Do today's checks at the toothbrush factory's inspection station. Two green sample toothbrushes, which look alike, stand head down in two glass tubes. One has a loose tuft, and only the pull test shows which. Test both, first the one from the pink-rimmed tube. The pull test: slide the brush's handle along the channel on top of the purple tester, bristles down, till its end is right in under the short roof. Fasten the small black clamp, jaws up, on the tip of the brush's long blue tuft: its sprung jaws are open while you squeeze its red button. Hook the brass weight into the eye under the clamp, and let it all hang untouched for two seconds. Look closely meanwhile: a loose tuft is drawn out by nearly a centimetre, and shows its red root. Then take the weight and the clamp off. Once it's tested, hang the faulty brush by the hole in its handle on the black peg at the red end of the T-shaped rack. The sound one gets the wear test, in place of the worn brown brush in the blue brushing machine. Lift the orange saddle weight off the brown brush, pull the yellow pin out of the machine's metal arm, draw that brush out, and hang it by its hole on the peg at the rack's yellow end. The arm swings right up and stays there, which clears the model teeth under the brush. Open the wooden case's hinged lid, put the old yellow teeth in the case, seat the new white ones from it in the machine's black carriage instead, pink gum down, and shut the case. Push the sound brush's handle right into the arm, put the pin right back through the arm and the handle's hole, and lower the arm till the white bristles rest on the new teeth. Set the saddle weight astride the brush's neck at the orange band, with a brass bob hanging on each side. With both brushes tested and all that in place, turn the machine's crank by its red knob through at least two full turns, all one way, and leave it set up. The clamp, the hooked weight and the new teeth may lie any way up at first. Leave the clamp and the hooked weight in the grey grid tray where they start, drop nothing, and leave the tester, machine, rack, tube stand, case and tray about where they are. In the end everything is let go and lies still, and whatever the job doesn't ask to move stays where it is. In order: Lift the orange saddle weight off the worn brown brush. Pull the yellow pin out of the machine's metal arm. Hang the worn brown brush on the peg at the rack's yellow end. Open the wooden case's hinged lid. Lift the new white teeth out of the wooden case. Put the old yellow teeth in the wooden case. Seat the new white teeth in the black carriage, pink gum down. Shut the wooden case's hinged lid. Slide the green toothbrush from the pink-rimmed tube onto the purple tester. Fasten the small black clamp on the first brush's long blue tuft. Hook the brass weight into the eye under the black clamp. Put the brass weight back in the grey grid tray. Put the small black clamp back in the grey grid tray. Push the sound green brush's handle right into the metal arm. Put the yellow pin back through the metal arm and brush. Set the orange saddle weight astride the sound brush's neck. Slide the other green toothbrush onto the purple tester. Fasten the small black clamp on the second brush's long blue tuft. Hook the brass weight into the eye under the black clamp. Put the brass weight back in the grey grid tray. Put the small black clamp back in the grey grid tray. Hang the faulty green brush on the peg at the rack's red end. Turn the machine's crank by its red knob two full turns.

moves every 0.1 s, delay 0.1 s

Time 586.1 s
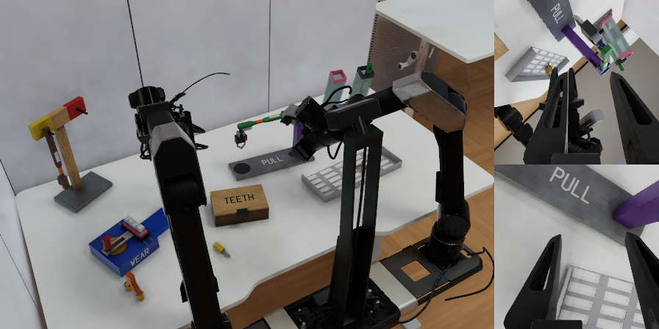C540 R523702514459567562567476570051 L468682497551559562485435574035

R468496495509508515500
R468496495509508514500
R467496495509508514500
R467496496509508515500
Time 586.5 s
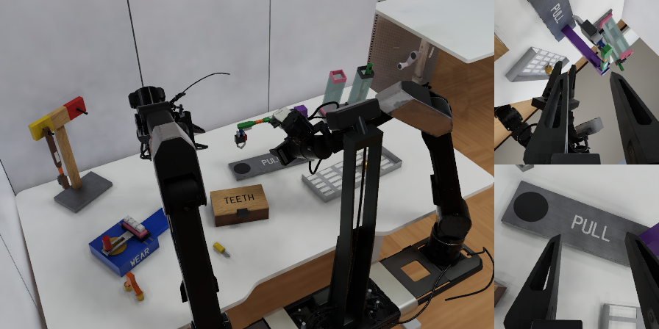C540 R511700514456548576580482558051 L468682497551559562485435574035

R468496496508507514500
R479499497505504509500
R482498497504504508500
R483496499505505509500
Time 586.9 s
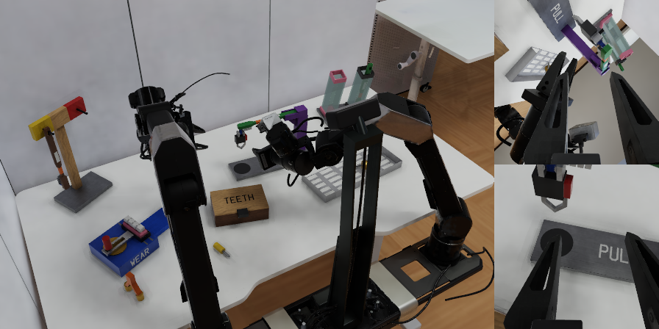C540 R503699513458535584586488549051 L468682497551559562485435574035

R481495497505504509500
R485500498504503506500
R488499498503502505500
R490498498503502504500
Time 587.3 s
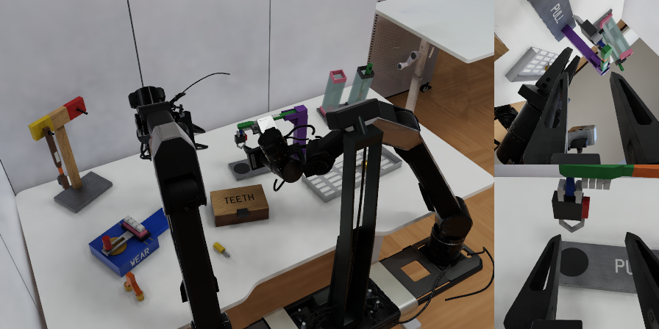C540 R497697513459526587590495544051 L468682497551559562485435574035

R490497498503502504500
R490498498502502504500
R491498499502502504500
R492498499502502504500
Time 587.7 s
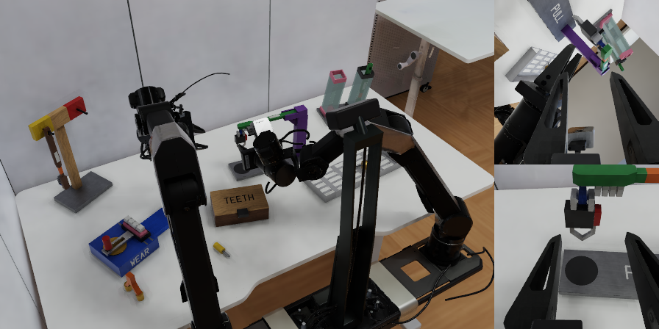C540 R494697513461521590591498540051 L468682497551559562485435574035

R494499499501501503500
R497500498
R498498499
R499498499
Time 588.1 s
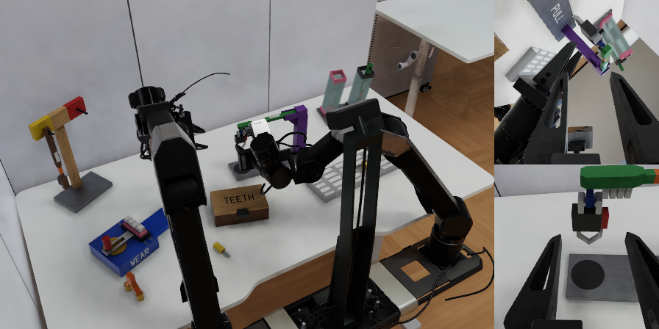C540 R493696512461519590592500540051 L468682497551559562485435574035

R499498499
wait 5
R498502507500502500500
R496504512
R496506515500503499500
R498505514500503499500
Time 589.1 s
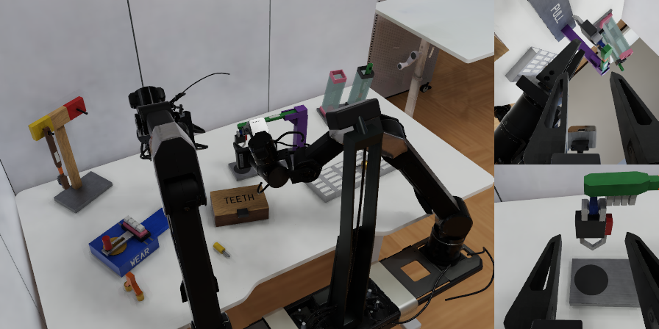C540 R491697515463519591593500537051 L468682497551559562485435574035

R497504511
R498503509
R498503509
R497503509
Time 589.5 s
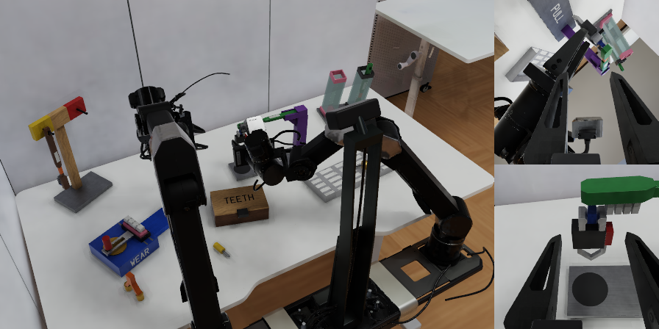C540 R490698518465518592593500536051 L468682497551559562485435574035

R497503510
R499502507
R500501504
R500501502
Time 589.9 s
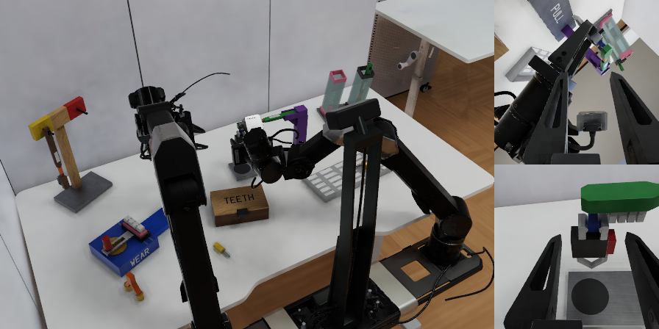C540 R490698520465518592593500536051 L468682497551559562485435574035

R500501502500500499465
R500501502500500499465
R500501502500500499478
R501501502500500500489
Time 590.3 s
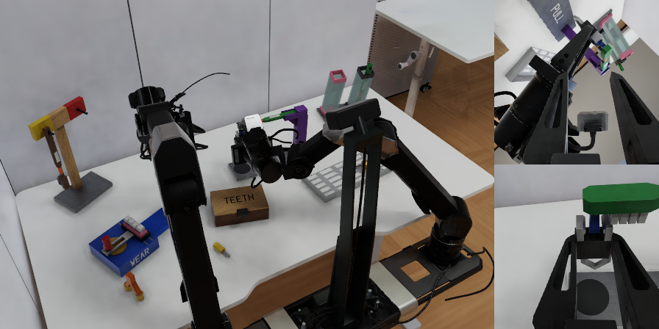C540 R489698520465519592593500536028 L468682497551559562485435574035

R500501501500500500489
R500500500500500500489
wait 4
R500504500
R501507500
R501509500
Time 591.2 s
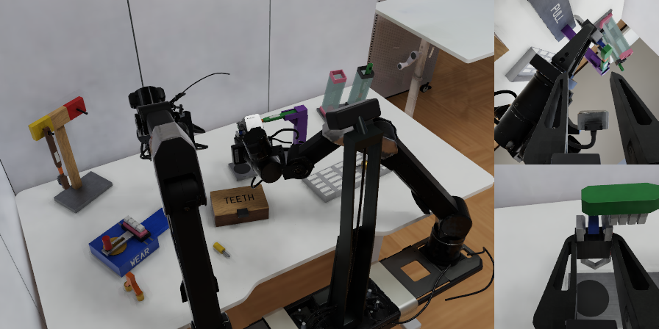C540 R490699521465518592593500536028 L468682497551559562485435574035

R501507500
R500506500
R500506500
R500508500
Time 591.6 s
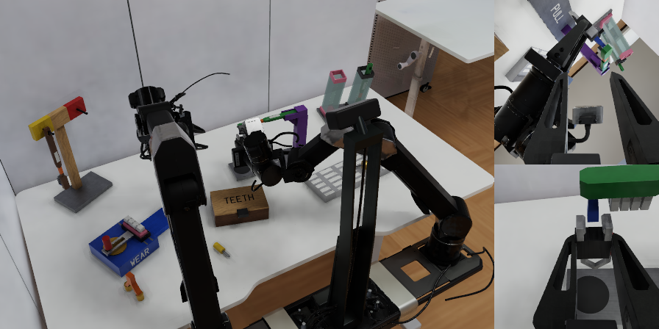C540 R490701521465518592593500536028 L468682497551559562485435574035

R500507500
R500503500
hold
hold
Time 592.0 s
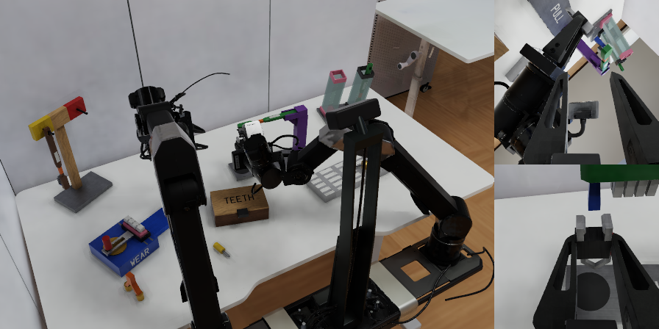C540 R490703520465519592593500536028 L468682497551559562485435574035

hold
R506499495495501500490
R513499490489502500490
R519497486485504500490
R521494484483505500490
R522497484483505498490
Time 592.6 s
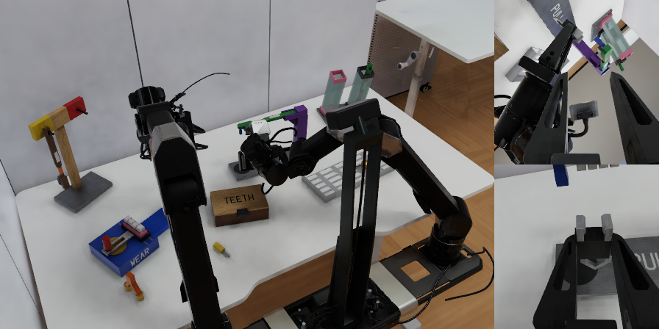C540 R497705516471538588595506529028 L468682497551559562485435574035

R523499485483505498490
R524500487482505499490
R524500488482505499490
R524500490483506499490
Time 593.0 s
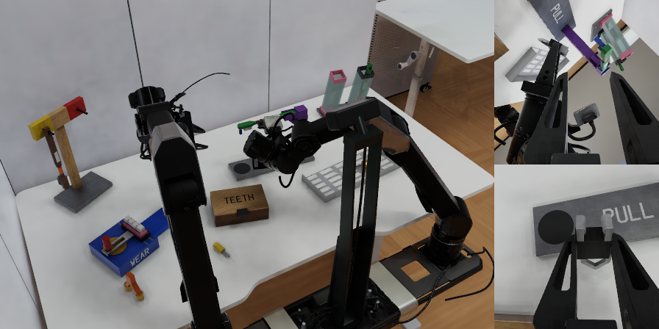C540 R507707511478560577597510520028 L468682497551559562485435574035

R525501491483506499490
R525502492482506499490
R525501493482507500490
R524501495483507500490 L513500507500497501505
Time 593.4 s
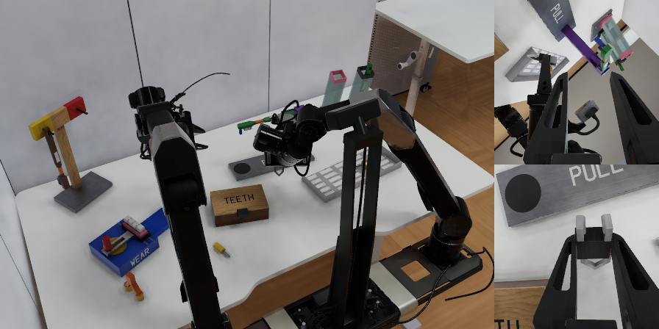C540 R516709506485579560599512509028 L468682497551559562485435574035

R524503495484506499490 L526500514501495502505
R517502497490504499490 L528499510502498502500
R515501498492504499490 L528498510502498503500
R515503496489504499490 L529500515501495503500
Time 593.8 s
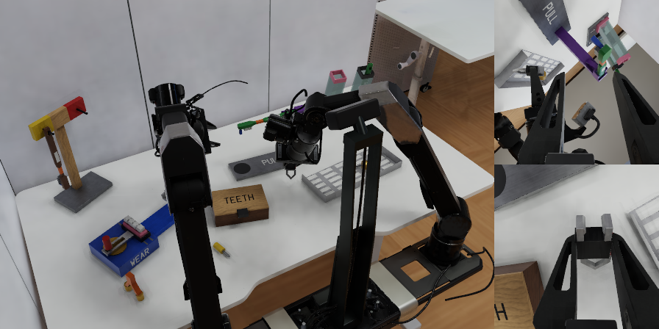C540 R523711504488588546599513502028 L475683503544560566481434573040

R518503497488505499490 L537501517501495503500
R512501499493504500490 L526501510
R512501498493504500490 L525501511500498502500
R514503495490504499490 L526501516500495503500
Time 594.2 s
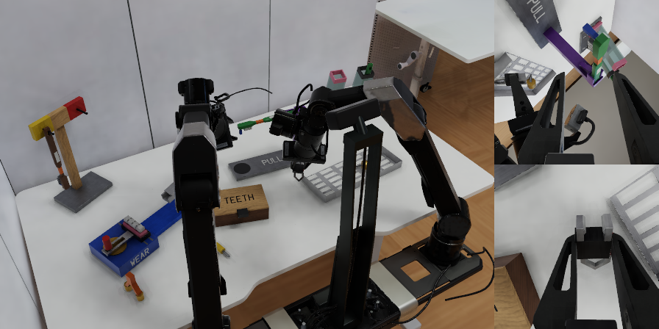C540 R528712503490594534599512496028 L485683508537562570478433571040

R518502496489505499490 L537500520501496503500
R512501498493503500490 L526501513
R513501498493503499490 L525503513501498502500
R515503496490504499490 L526503517501494503500
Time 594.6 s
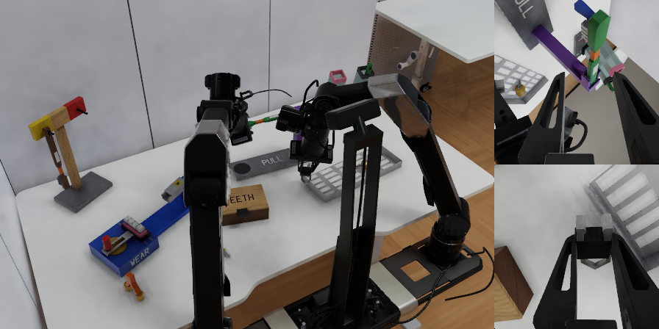C540 R533713501492597522599510490028 L495683514530562573476431569040

R518503497488505499490 L537503519501495502500
R512501499493503499490 L527504512
R514502499491503499490 L525506512499498502500
R519505496486504499490 L527504517499494503500
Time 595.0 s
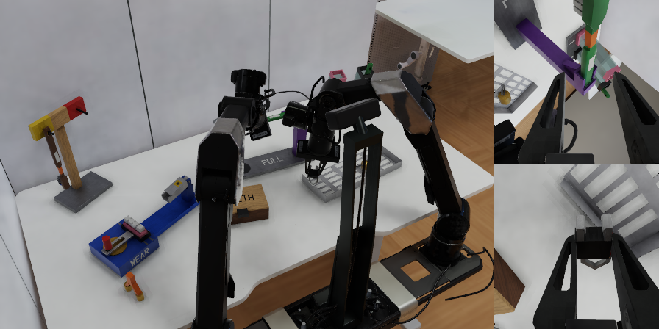C540 R537714500493599507599508485028 L505683519523562575473430566040

R518504500489505498490 L527503515500497502500
R519507505489505498490 L518508508
R519510507486505498490 L504508503
R517509508490505498490 L499503501
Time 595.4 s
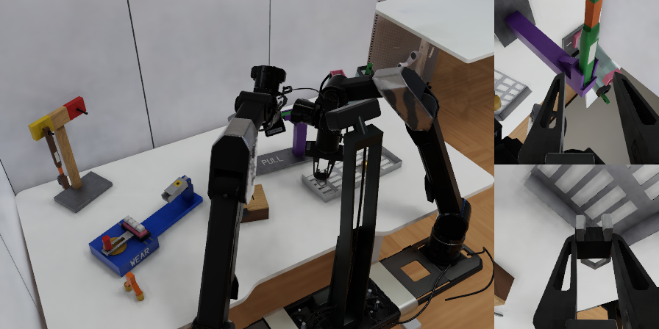C540 R545717500494599490598503478028 L513684523521562575473429566040

R510511505494503498490
R506513502496502499490
R505513503496502499490
R505511502496501499490
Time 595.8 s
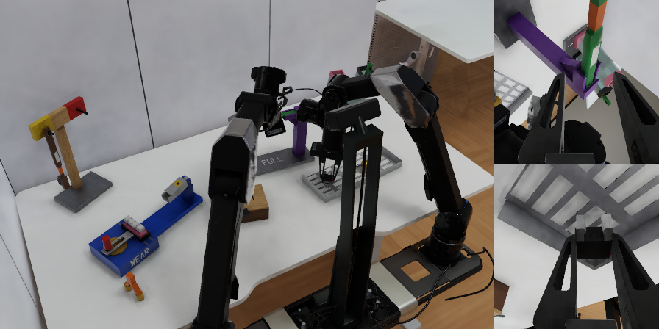C540 R548721502495598483597500475028 L513684523521562575473430566040

R503506502
R501505501
R500506500
R501508499
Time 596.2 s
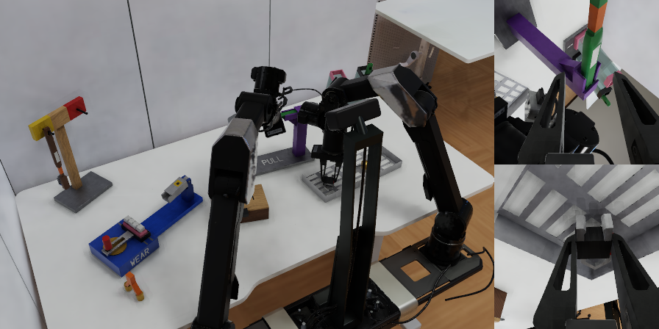C540 R548723503495598481597500475028 L512684523520562575473430566040

R501509499
R501507499
R500504500
hold
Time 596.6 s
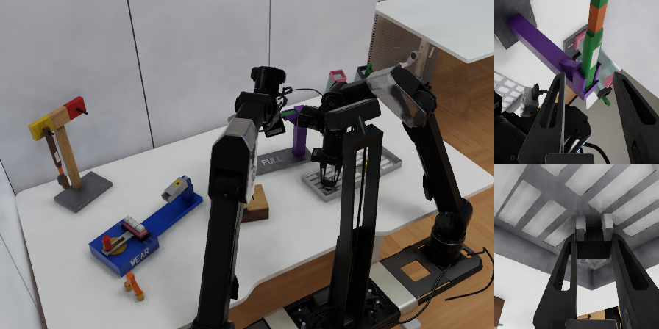C540 R548726502496598481597499475028 L512684523520562575473430566040

R500501500500500500525
R500500500500500500525
R500500500500500500515
hold
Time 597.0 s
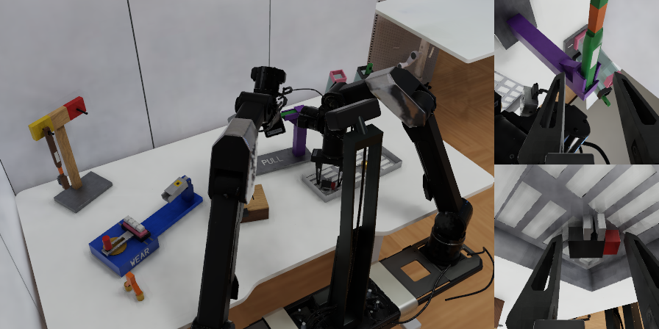C540 R548726502496598481597499475051 L512684523520562575473430566040

hold
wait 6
R500492501 L500505507
R500485502500500501500 L499509513
R500484504 L498511515
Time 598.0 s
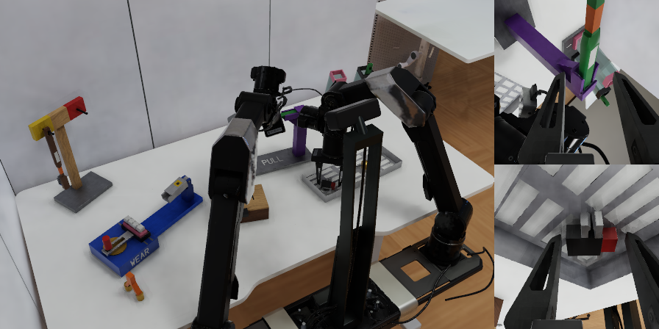C540 R549724503496598481597499475051 L512684525520561576472429564040

R500488503 L499512510
R500490502 L501510508
R500491502 L503507507
R500491502 L503506506
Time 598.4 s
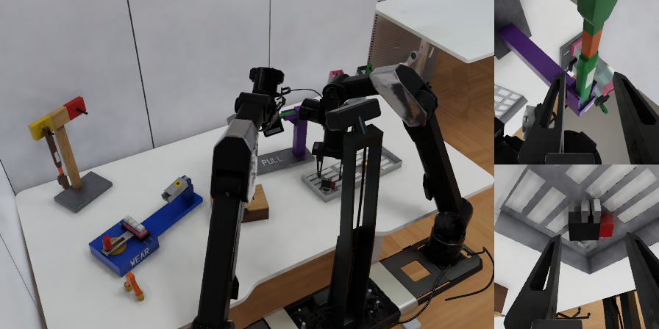C540 R549720503496598481597499475051 L512687528520562576472429565040

R500491502 L502507505
R500492502 L502506506
R500492502 L502505506
R500494501 L502505505
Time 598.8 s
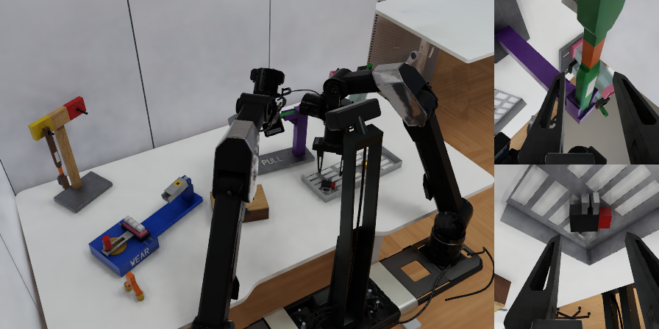C540 R549717504495598481597500475051 L512689530520562576472429565040

R500497501 L502504502
L501501501
L501500500501501501471
L501500500501501501471
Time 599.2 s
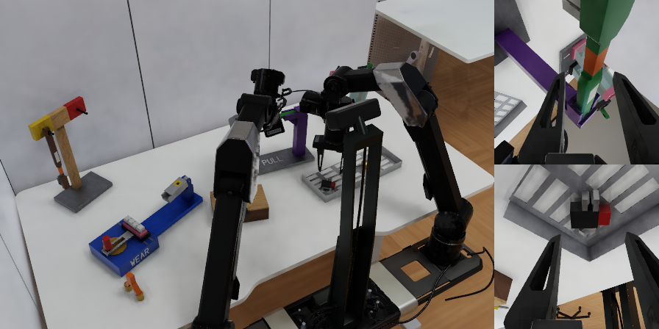C540 R549716504495598481597500475051 L512690531520562576472429565034

L501501499500501500483
hold
hold
hold
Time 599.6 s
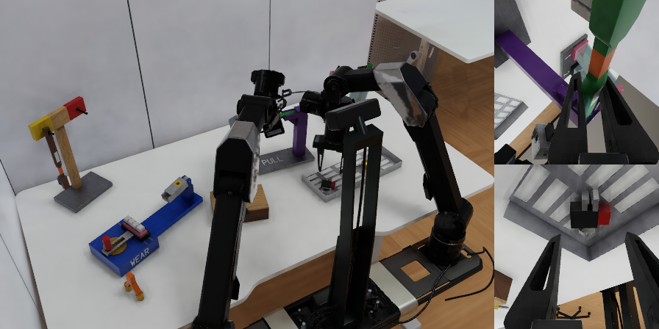C540 R549716504495598481597500475051 L512690531520562576473429565015

L501499500500500500506
hold
hold
hold
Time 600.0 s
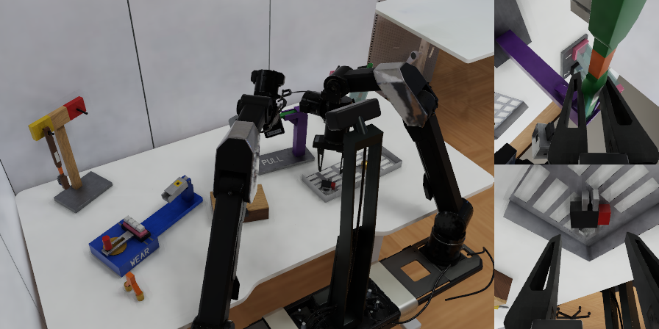C540 R549716504495598481597500475051 L512690531520562576473429565015

hold
L493498497500500501500
L485497494
L477496490
L475496489
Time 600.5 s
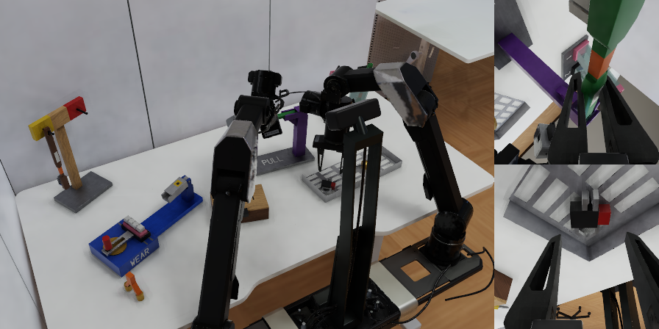C540 R549716504495598481597500475051 L509690529520563575474429566015

L478496490
L486496494
L489496495
L490498495
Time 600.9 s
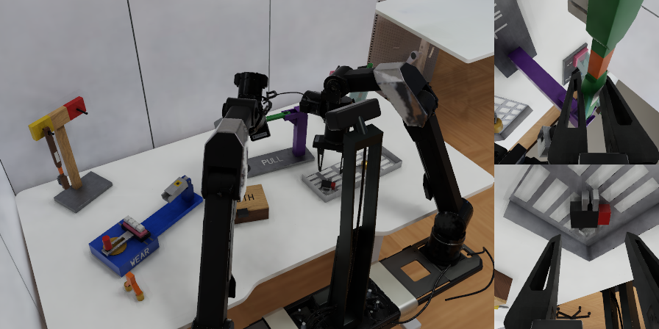C540 R549716504495598481597500475051 L503690527520563576473429565015

L489499495
L490498496
L491498496
L491498497
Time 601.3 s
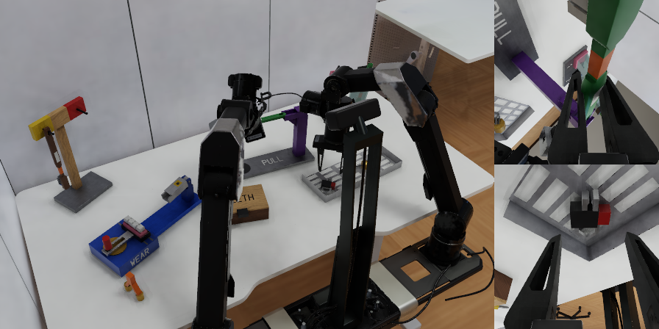C540 R549716504495598481597500475051 L500690526520563575473429566015

L491499496
L493498498
L496498498500500501490
L498498499
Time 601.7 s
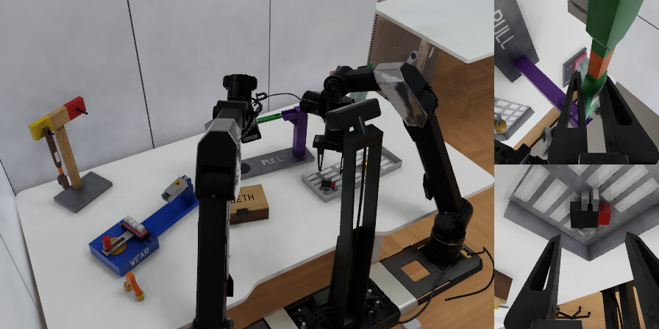C540 R549716504495598481597500475051 L497690525519563575474429566015

hold
L499498500
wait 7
R504496508506499500509 L485499496500498501490
R509492516511498500509 L471499492500496502490
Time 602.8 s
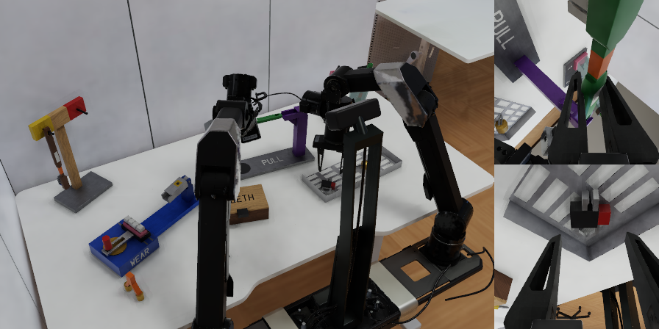C540 R549716505496598483597500475055 L496689524519563575474429566015

R511489519513497501505 L462498487499494503490
R511489519513497501500 L463496485499494503490
R510490518513498500500 L465496484500495502490
R510490519513498500500 L465497483500495502490
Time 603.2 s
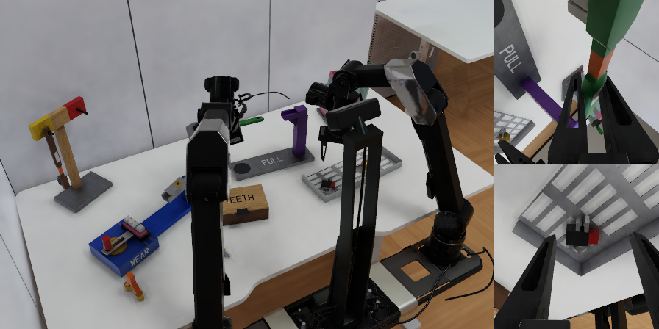C540 R554711513496600501598504480059 L481689519510564576473428564015

R511490519513497501500 L465498481499495502490
R511490519513498501500 L467497481499495502490
R511490518512498500500 L468497479500495502490
R511491518512497500500 L469498477500495503490
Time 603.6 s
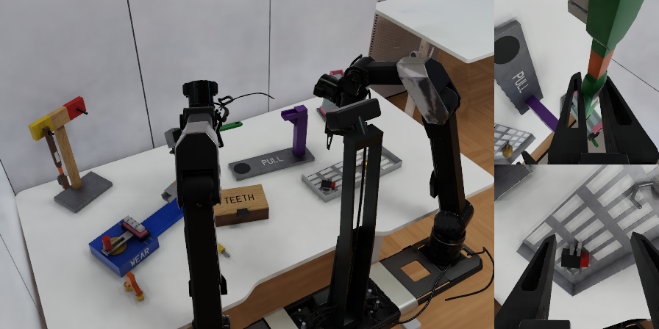C540 R558707520495598519599508485059 L468689513503565576471428563015

R511491518513498500500 L470499476499494503490
R511490518513498501500 L471499475499494502490
R511490518513497501500 L471500474499494502490
R512490519512498500500 L471501473499494502490
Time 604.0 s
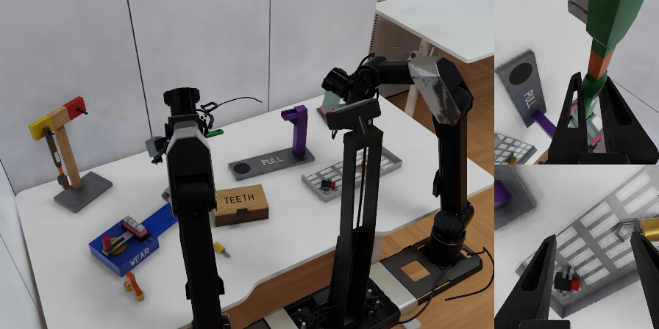C540 R561704527494594534599510491059 L458689505496567574469428563015

R512490518512498500500 L474501472499495502490
R511490519513498501500 L475501470499495502490
R512490518513498501500 L476501470499494502490
R512491518513498500500 L477502468499494503490
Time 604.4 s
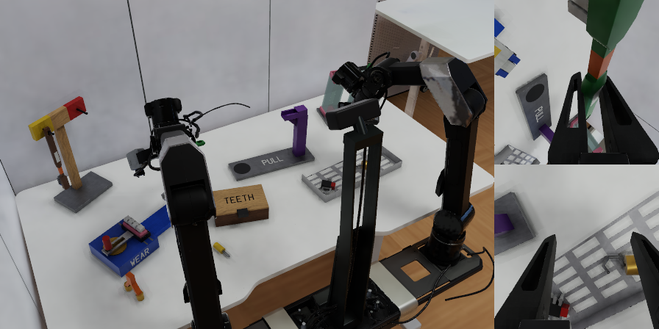C540 R565700535492587549599511497059 L447690494489568572467429562015

R512491518512498500500 L479504467499495503490
R512491518512499501500 L480504467499494502490
R513490518513499501500 L482505467499494502490
R513490518513498500500 L483507466499494502490
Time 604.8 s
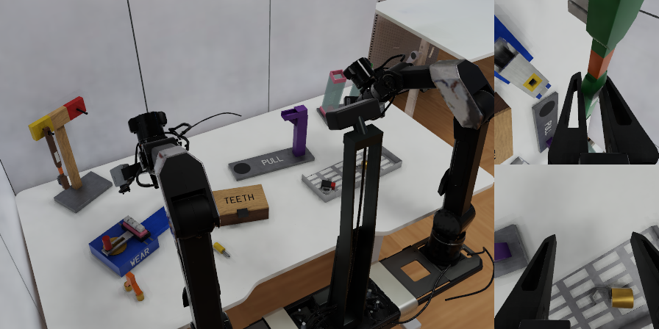C540 R569696542489577563599512503059 L439692482481569570465429561015

R512490518512498500500 L484508465498494502490
R512491518512499501500 L485512467498494502490
R512491518513498501500 L485515469498494502490
R512491517512498500500 L485518469498494501490
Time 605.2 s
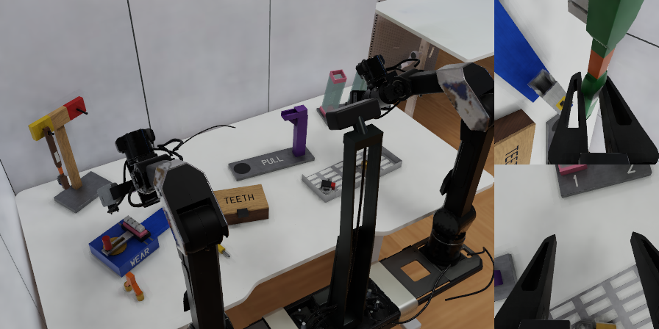C540 R573692550486564576599510509059 L432696470473570566463429560015

R514490519514498501500 L485521471498493501490
R515488523516497501500 L485524472498493502490
R513493516511499501500 L491518481498496501490
R513493517511499500500 L497509491
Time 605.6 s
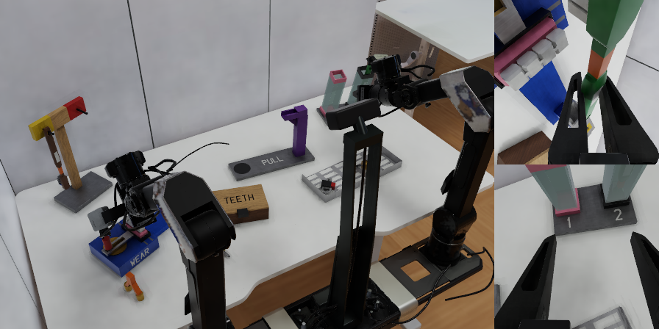C540 R578687558482548586598509515059 L426704459466571562460429558015

R513491522514497500500 L499502498
R511495516510499500500
R511499513508499500500
R509495514510498500500
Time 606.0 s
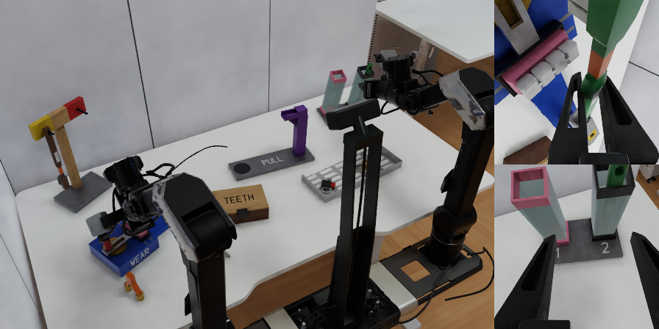C540 R582683565478532592598505521059 L425704458465571561459430558015

R511495515509499500500
R508498511506499500500
R507498509505499500500
R505498508505499500500
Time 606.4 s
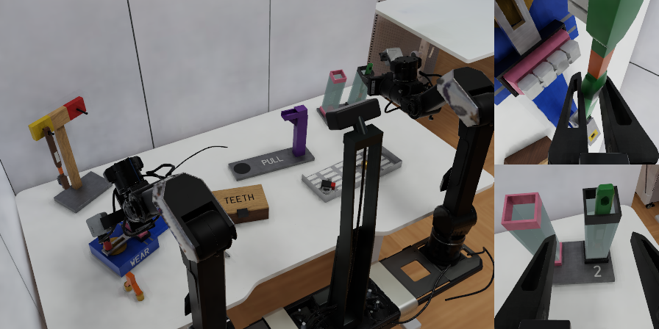C540 R585681569476522595597503523059 L425705458465571561459430558015

R505499507504500500500
R504500506504499500500
R504499506504499500500
R504499506504500500500
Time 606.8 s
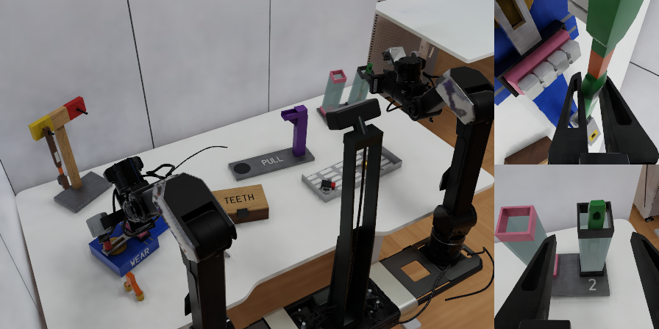C540 R587679572475515596597502525059 L425705458465571561459430558015

R503500505
R501501502
hold
hold
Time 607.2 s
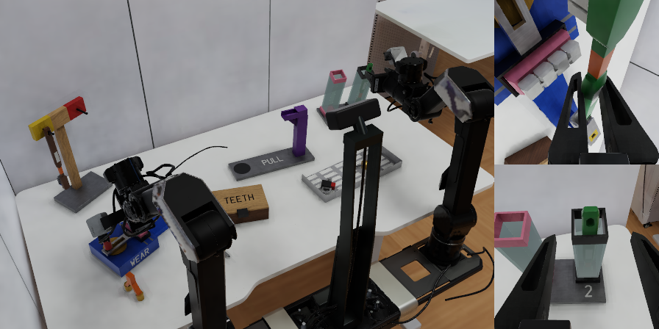C540 R588679573475513596597501525059 L425705458465571561459430558015

hold
L504503504
L507507508
L510509510
L510510510
L506507507
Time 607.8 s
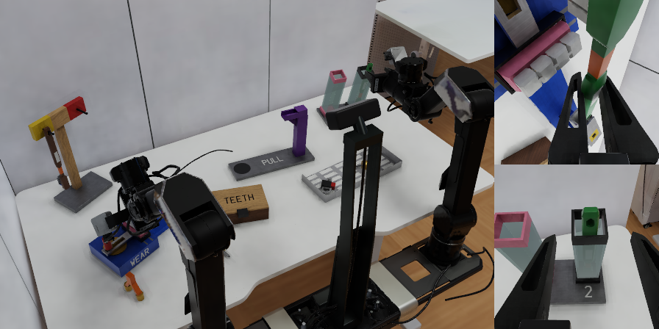C540 R588679573475513596597501525059 L428706461465570562460429557015

L503505503
L502501504
L504500506
L506499507
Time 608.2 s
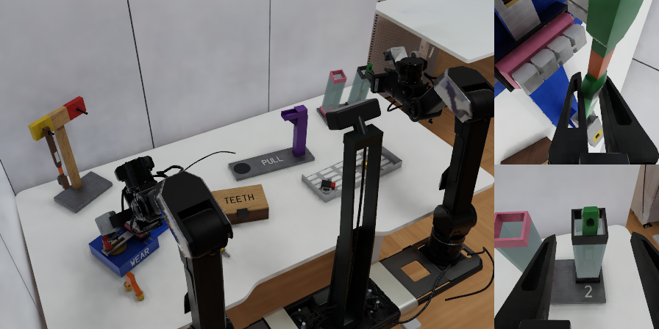C540 R588679573475513596597501525059 L429707462465570562460429558015

L506498508501500499490
L503494506503500498490
L501492503504500497490
L502492503505499496490
